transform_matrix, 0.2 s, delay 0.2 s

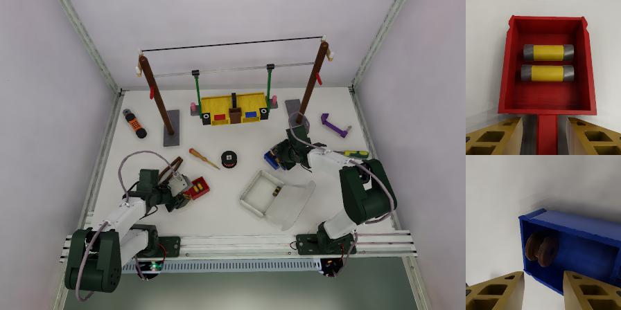R 337 -159 48, 43 36 -82, -66 -50 -57, 26. L 190 199 18, 34 -58 -74, -85 -53 2, 31. Camera -172 10 950, 50 0 -87, -1 -100 -1
right matrix: 0.619 -0.656 0.433 0.337 -0.785 -0.501 0.364 -0.159 -0.022 -0.565 -0.825 0.048; gripper: 0.026
left matrix: 0.399 -0.850 0.343 0.190 -0.621 -0.526 -0.581 0.199 0.674 0.019 -0.738 0.018; gripper: 0.031

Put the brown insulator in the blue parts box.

right matrix: 0.624 -0.607 0.491 0.345 -0.781 -0.496 0.380 -0.161 0.013 -0.621 -0.784 0.081; gripper: 0.030
left matrix: 0.392 -0.855 0.340 0.188 -0.616 -0.518 -0.594 0.198 0.684 0.023 -0.729 0.017; gripper: 0.032
